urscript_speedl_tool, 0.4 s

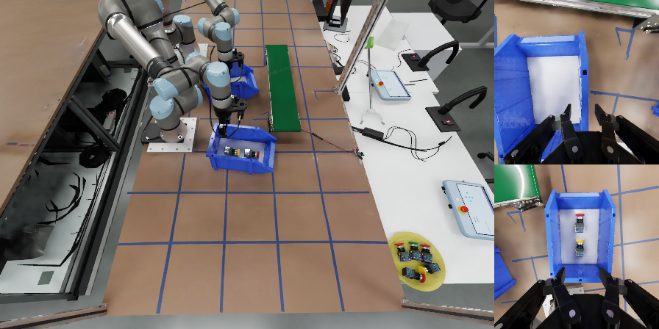R -95 791 624, 0 100 0, -14 0 -99, 70. L -110 878 1033, 1 100 0, 15 0 -99, 52. Camera 1016, 0 87 49, 100 0 0

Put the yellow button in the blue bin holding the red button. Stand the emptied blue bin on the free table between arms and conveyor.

speedl(in_tool([0.000, 0.000, 0.000, 0.00, 0.00, 0.00]), a=5) # right
rq_move(52) # right
speedl(in_tool([0.002, -0.001, -0.159, 0.00, 0.00, 0.00]), a=5) # left
rq_move(105) # left
